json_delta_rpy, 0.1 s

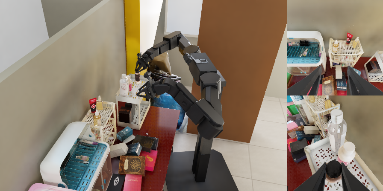R 401 -290 462, 66 50 -57, 61 -80 0, 26. L 437 272 635, 85 -32 -42, -35 -94 0, 46. Camera 552 1504 1459, -9 -82 -56, -99 11 0

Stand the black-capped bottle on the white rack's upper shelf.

{"right": {"position": {"x": 2.1, "y": -7.5, "z": -2.6}, "rotation": {"roll": 0.4, "pitch": -0.6, "yaw": 0.7}, "grip": 0.14}, "left": {"grip": 0.47}}
